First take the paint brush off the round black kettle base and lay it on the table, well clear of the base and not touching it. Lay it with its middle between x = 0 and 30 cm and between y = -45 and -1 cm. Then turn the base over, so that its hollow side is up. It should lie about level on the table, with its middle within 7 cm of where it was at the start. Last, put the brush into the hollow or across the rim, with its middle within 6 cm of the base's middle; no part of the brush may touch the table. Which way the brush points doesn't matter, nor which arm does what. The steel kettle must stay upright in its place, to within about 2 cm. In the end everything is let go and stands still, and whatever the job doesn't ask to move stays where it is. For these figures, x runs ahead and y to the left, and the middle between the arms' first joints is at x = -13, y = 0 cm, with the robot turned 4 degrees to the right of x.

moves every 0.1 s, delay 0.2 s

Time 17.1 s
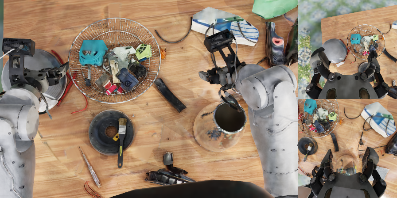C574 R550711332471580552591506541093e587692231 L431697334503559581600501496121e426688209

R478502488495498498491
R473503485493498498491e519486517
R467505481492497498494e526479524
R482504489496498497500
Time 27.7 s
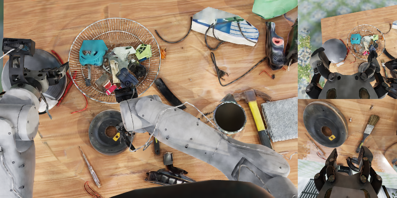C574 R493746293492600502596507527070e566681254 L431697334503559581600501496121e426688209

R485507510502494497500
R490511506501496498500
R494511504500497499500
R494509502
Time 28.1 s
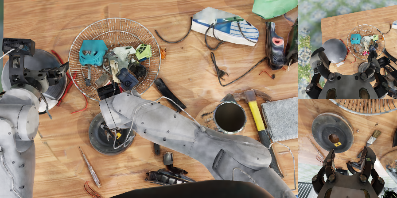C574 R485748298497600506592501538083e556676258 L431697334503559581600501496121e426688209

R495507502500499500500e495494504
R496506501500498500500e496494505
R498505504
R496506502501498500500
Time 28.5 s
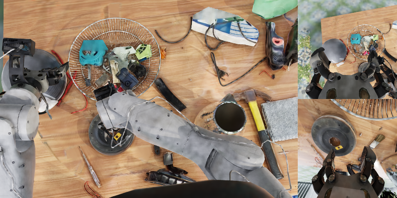C574 R483752299497600506591501541083e552675258 L431697334503559581600501496121e426688209

R495506502
R498504500
R499502498
hold
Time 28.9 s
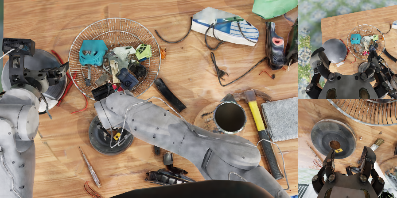C574 R482754300497600507590500543083e550674259 L431697334503559581600501496121e426688209

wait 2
R499508497
R499516497
R500520497
R501518498
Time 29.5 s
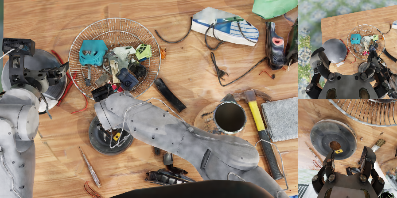C574 R481756300497600507590500543083e549674258 L431697334503559581600501496121e426688209

R500515498
R500512498
R500507499499500500460
R500502499499500500460
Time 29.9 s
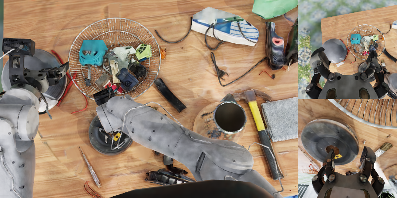C574 R481763299497600507590500543083e546675256 L431697334503559581600501496121e426688209

R500500500500500500469
R500500500500500500474
R499499500500500500474
R500499500500500500474
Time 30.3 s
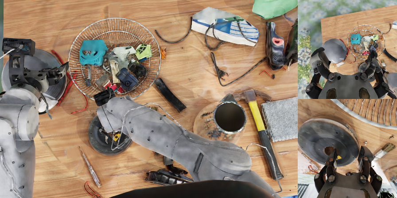C574 R481764299497600506590500543067e545675255 L431697334503559581600501496121e426688209

R500487500
R500475501
R499468503
R499468503
R499480503
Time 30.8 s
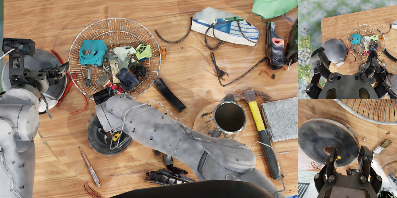C574 R481759298497600505590500543067e547675257 L431697334503559581600501496121e426688209

R500493503e504494507
Re503496504
R502499502
R500499502
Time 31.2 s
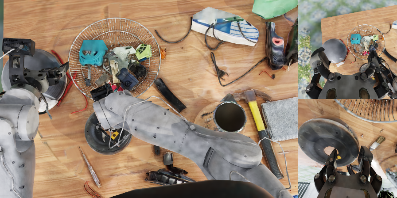C574 R481752299497600505590501543067e550673260 L431697334503559581600501496121e426688209

hold
hold
hold
hold
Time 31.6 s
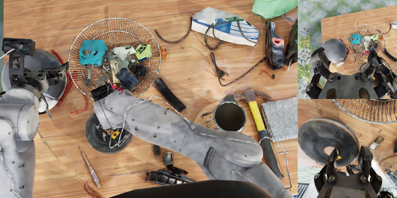C574 R481752299497600506590500543067e551673260 L431697334503559581600501496121e426688209

hold
R507491503503499502490 L510499494501502496500
R514481506507497504490 L520498488502504493500
R521475509509497506490 L527498484503506490489
R522474508509496506490 L530498482503506489489
R522474509509496506490 L529499482503506490493
R521473509510497507490 L530498482503506489492
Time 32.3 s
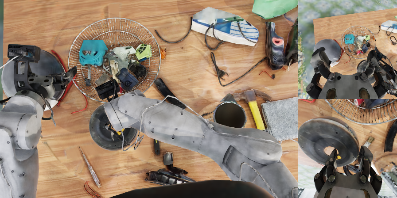C574 R487744302491598515588501547067e564674262 L440696329514555582599490489114e428690204

R522472510510497507490 L529498481503506489493
R522473509509496506490e540492498 L528498482503506489495
R521472509509496506490e538491497 L528499482502506489492
R522471509510496506490 L529499481502506489493
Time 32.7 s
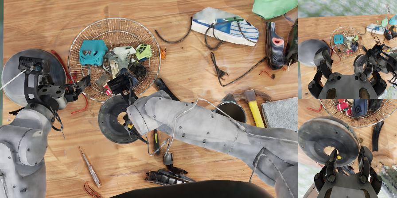C574 R495733306480594527586503551067e581673261 L453695322530548583595476479104e432692196

R522471509510497506490 L529498481503506490500
R522473508509497506490 L530498481503506490492
R522472508509497507490 L531498481503506489493
R522473509509497507490 L530499482502506489495
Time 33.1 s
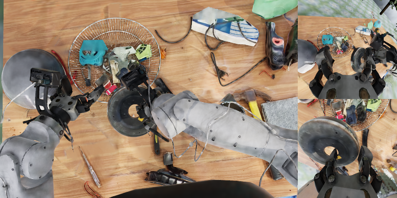C574 R504721311470587539582503557067e595670259 L465693316544539581588463470096e436693189

R523473509509497506490 L530499482502506489492
R523473508509497506490 L531498481503506489493
R522473508509497506490 L530499481503506489500
R523473509509497506490 L530499481502507489492
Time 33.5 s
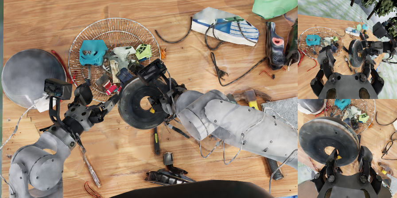C574 R511712314461580547580503561066e607667254 L475692310554529579580453462088e440693183

R523472509510497506490 L530499481502507489493
R524473509510497506490 L530499482502506489495
R520478507508497505490 L531500481502506489492
R518482506506498504490e515493483 L532500480502507488493
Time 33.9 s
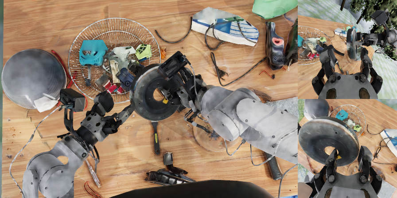C574 R520698319450567555575502566066e619662245 L489690302566514574566443451078e444692177

R514485504505499503490e511495486 L529500482502506489495
R508492502503500502490 L524501497501503494500
R503498500 L519501509
L514499513
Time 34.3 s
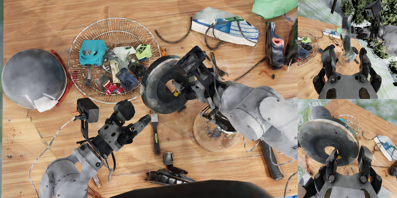C574 R526692321445559559574500568066e625658240 L500689295573502569554437444071e448691173

L512499511500500500490
L510500509500500500490
L509499508500500500493
L507499507
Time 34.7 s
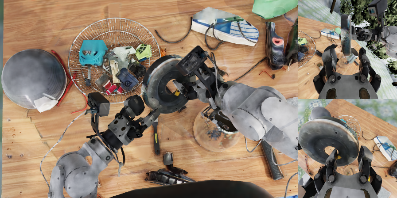C574 R526691321445558560573500568066e626658239 L507690299573501568552436444064e451692178

L506499506
L506500505
L506500506
L506499506
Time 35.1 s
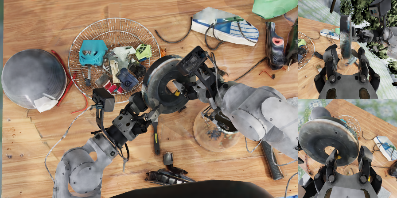C574 R526691321445558560573500568066e626658239 L509690302573501568553436444060e453693180

L503499504500500499460
L501499501500500499460
L500500500500500500462
L501499500500500500481
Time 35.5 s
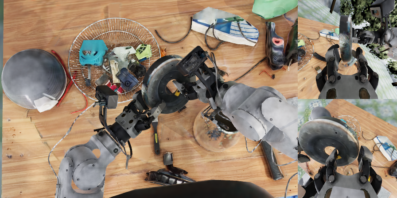C574 R526691321445558559573500568066e626658239 L511690303573501568552436444039e454693182

L501498500500500500483
L501498500501500500483
L501499500501500500483
hold
hold
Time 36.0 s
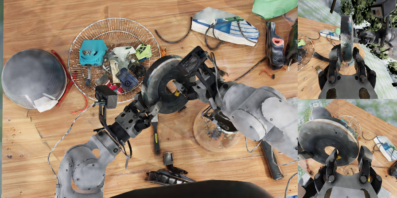C574 R526691321444558559573500568066e626658239 L511690303573501568553436444029e454693182

hold
hold
R500501500499500500516
R500501500499500500516
R500500500500500500513
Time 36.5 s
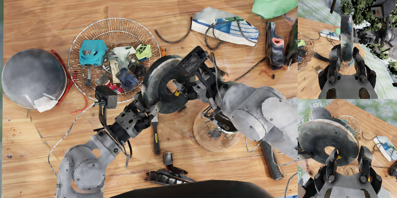C574 R526691321445558559573500568067e626658239 L511690303573501568553436444029e454693182

L498501501
L498501501
hold
hold
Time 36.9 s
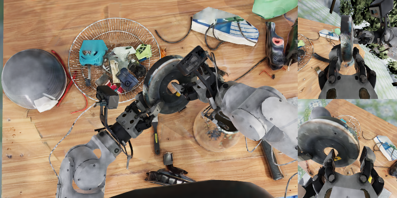C574 R527691321445559559574501568081e626657238 L511690303573500568552436444028e454693182

R508491491
R516482482
R515484485
R514485492495499496492 L500500500507500507490
R515482495490499493492 L500500500514500513490
R516474505490499492484 L502498498527501523490
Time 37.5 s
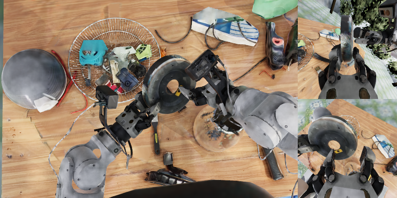C574 R531686316445560558573501568079e630652235 L511690303573501568554438443028e453693182

R513476509489498493488 L502498498533501530490
R507482509493499496493 L503498498521502520490
R505485508495499497488 L503497498519502516490
R506489504493499496489 L502498499522501519490
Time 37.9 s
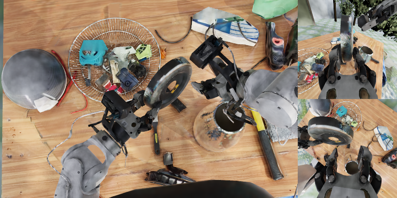C574 R537679316451575546571504570063e628650241 L510691304572501569568481429029e447693183

R506489506494499496493 L502501499519501518490
R504490505495499497500 L502500499516501514490
R502494503496500498500 L501499499511501509490
R502494502496500498493e499487508 L501501499513500512490
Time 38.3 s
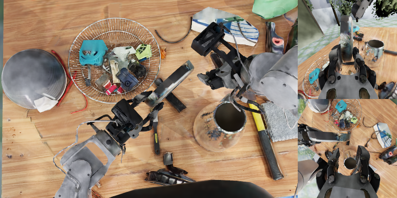C574 R540675317455581538571506571052e625649247 L510690304573501569567518428028e440693185

R503495502496499497493e500484508 L501501500518500517490
R506493504496500497500 L502500498520501519490
R505493503496500497500 L502499499520501518490
R502496502 L502499499529501526490
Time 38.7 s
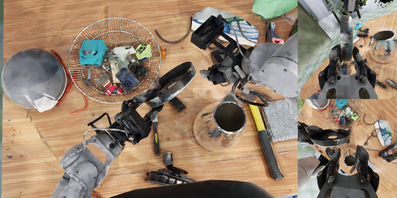C574 R541673318458585533570507571046e624645250 L510691304572501569560547436028e433692187

R500498501e503487501 L502499499538501534490
Re505485499 L502500498541501537490
R502500501 L503500498541501537490
R501500501 L502501499539501536490
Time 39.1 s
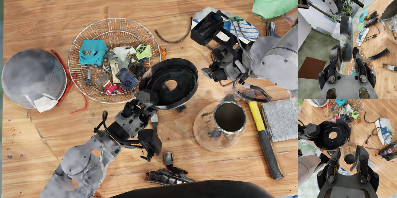C574 R541672318459586530570508571045e623643252 L509690305572500569530590469028e423689192

L501501499538501535490
Re503489499 L501500499530500528490e469478530
Re504487498 L501500499523500521490e457461551
R502499501 L502499499513502512490
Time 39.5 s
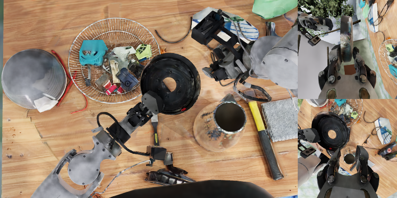C574 R541672318460586530570508571045e624641252 L509690305572500569479595522028e413684199

L502500499505502505490
hold
hold
hold
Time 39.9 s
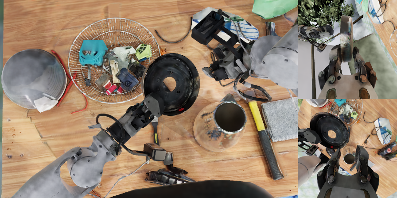C574 R541672319460586531570507571045e624638252 L510689305573500569466587536028e403675210

hold
hold
hold
hold
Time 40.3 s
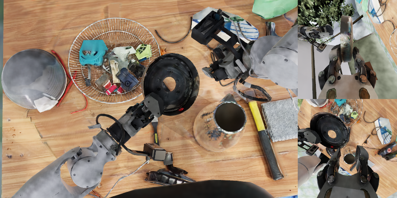C574 R541672319460586530570508571045e624638252 L510689305572500569466587536028e403675210

R493513505
R486524510
R485527508
R488523506
R490520506
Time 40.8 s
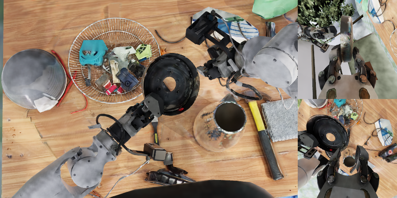C574 R538677321460586531570507571045e623639254 L510689305572500569466587536028e403675210

R491518504
R493514503e496499504
R494511503e497497504
R496508503
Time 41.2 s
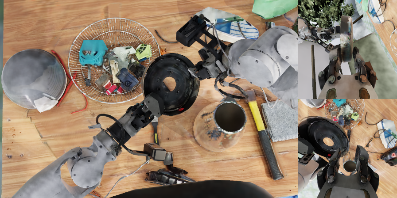C574 R534684324460586531570508571045e620642256 L510689305572500569466587536028e403675210

R496507502
R496507502
R496508502
R496507502
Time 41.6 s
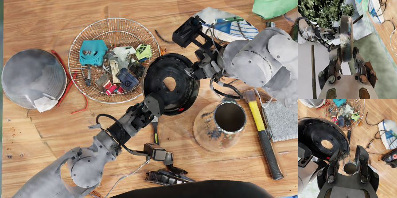C574 R533687325460586531570508571045e619641257 L510689305572500569466586536028e403675210

R497505501
R498503500500499500460
R500502500500499500460
R500501499500500500468
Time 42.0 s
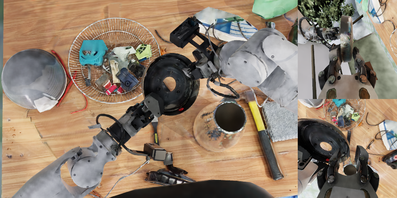C574 R532689326460586531570508571039e618642258 L510689305572500569466587536028e403675210

R500501499500500500488
R498501498500499500495
R498501499500499500495
R499501499500499500495
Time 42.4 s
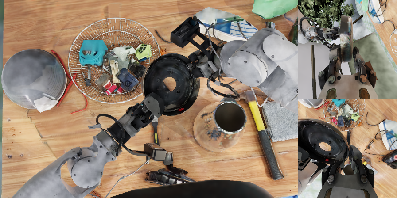C574 R532689326460586531571508570005e618642258 L510689305572500569466587536028e403675211

hold
hold
hold
hold
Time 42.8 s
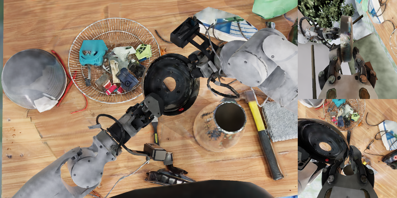C574 R532689326460586531570507571005e618642258 L510690305572500569465587536028e403675210

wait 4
L500499499500500500538
L500499499500500500538
L499499499500500500529e493490510
L498501499499500500510e491487513
R503499503 L488500489
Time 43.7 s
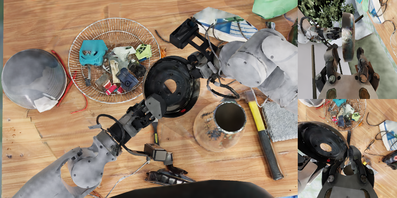C574 R532690325459586530570508571005e618642258 L510689304572499569466587536059e403675211

R505499505 L478499480
R506499506 L479502482e478479493
R506499505 L476501488498500499500e479476496
R505498505 L469498493498501498500
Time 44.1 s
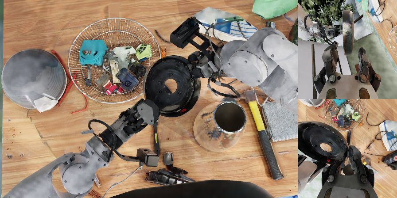C574 R532690326459586530569508572005e618642258 L504689300572500569466587536065e396668210

R505498505 L465498495497500498500
R497506500498503499496 L466498500496500497500
R488514494496505498496 L465497504495500496500
R482519489495504497496 L464497508495500497500
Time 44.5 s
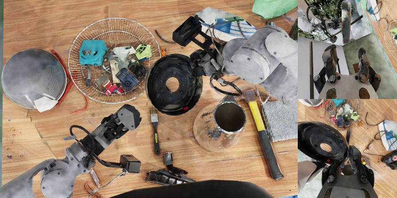C574 R533690327460587530570508571005e617643258 L492688297573499569470589533065e388659207

R480522487494504497496 L464497509495500497500
R478523486494505497496 L463496510495500496500
R479524486494505496496 L463497509496500497500
R479525486494505496496 L463496509496499497500
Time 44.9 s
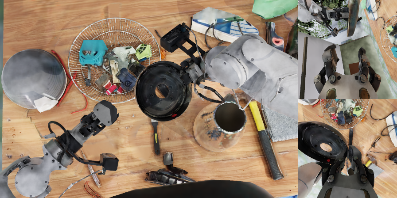C574 R526698323465590526576510565005e612645262 L478686300573499568476594526065e384652203

R478525486494506496496 L463496509495499497500
R478525486494505496496e478503513 L464496509496500497500
R478524486494505496496e477503512 L464496510496500497500
R479523488494506496496 L463496510495500497500
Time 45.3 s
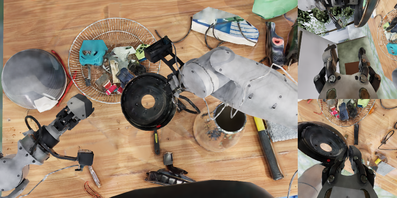C574 R518708316472594521581512557005e604649267 L464685302573500569482596519065e381645200

R478523487494505497496 L463496509496499497500
R479525486494505496496 L463496509496499496500
R479525486494506496496 L463496509495500496500
R478524486494505496496 L463495510496500497500
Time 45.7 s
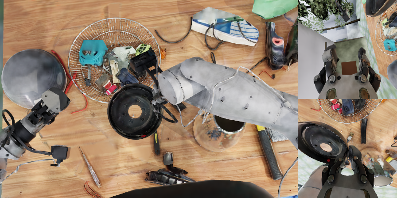C574 R509717311478597514586512550004e594651270 L450683306573500569488599513065e379641199

R478525486493505496496 L463495510496499497500
R478526486493506496496 L463495509495499497500
R479525486494506497496 L463496509495500497500
R482528487493506497496 L468496508497500497500
